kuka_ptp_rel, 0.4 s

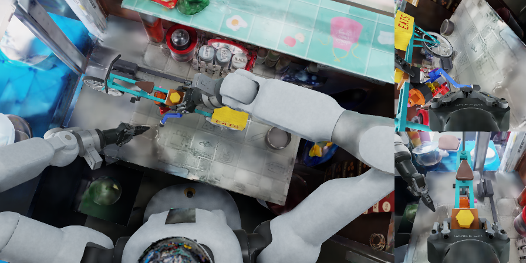R joints 69 58 -111 113 107 -18 -16, 439 17 237, 20 61 -77, 94 -33 -2, 54. L joints 103 48 -20 -125 -5 -21 -23, 366 116 145, 26 -76 -60, -48 43 -76, 0. Camera 160 -41 1182, 17 -1 -98, -6 -100 0

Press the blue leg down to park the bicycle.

R: PTP_REL {A1 -3.02, A2 -1.06, A3 -0.90, A4 0.88, A5 -1.32, A6 3.46, A7 0.95}
R: GRIP(39.3)
L: PTP_REL {A1 -2.43, A2 -0.19, A3 2.22, A4 -0.28, A5 0.80, A6 -1.43, A7 -0.03}
